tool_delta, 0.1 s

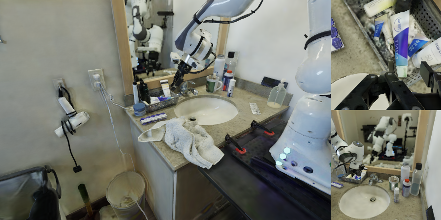R 45 377 914, -47 88 2, -2 -3 100, 43. Camera 498, 0 51 86, 100 0 0

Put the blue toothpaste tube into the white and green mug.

R504504543500500500496
